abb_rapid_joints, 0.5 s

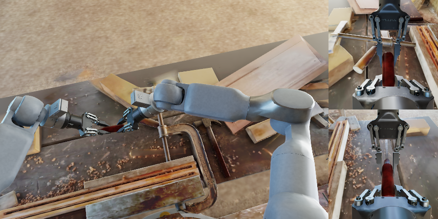R joints 15 56 -61 91 55 -31 -29, 487 97 152, 8 68 -73, 99 -12 0, 29. L joints 2 -39 32 -79 -24 11 77, 492 137 154, -8 -68 -73, -99 11 0, 28. Camera 107 1 965, 45 -12 -88, -25 -97 0
T_ROB_R: MoveAbsJ [14.9,55.9,-61.3,90.9,55.1,-30.9,-28.6], vmax, fine, tool0;
T_ROB_R: g_MoveTo 28.9;
T_ROB_L: MoveAbsJ [2.0,-39.2,31.5,-78.9,-24.2,11.3,76.9], vmax, fine, tool0;
T_ROB_L: g_MoveTo 27.8;

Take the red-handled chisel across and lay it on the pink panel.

T_ROB_R: MoveAbsJ [14.9,55.9,-61.5,91.2,55.0,-30.9,-28.6], vmax, fine, tool0;
T_ROB_R: g_MoveTo 0.0;
T_ROB_L: MoveAbsJ [1.9,-39.2,31.7,-78.8,-24.2,11.0,76.8], vmax, fine, tool0;
T_ROB_L: g_MoveTo 57.0;
